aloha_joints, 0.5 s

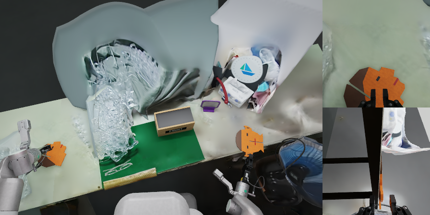R joints -23 47 -37 -84 -9 31 -68, 318 -463 2, 90 -43 1, -1 1 100, 25. L joints 18 68 -17 -98 -97 56 32, 411 523 86, 48 13 -87, 27 -96 1, 12. Camera 73 -12 1133, 44 -2 -90, -6 -100 -1
[0.313, 1.189, -0.290, -1.717, -1.689, 0.983, 0.551, 0.17, -0.403, 0.814, -0.643, -1.463, -0.164, 0.543, -1.179, 0.36]

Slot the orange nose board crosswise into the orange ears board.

[0.313, 1.189, -0.290, -1.717, -1.689, 0.983, 0.551, 0.16, -0.391, 0.792, -0.598, -1.434, -0.197, 0.527, -1.124, 0.35]
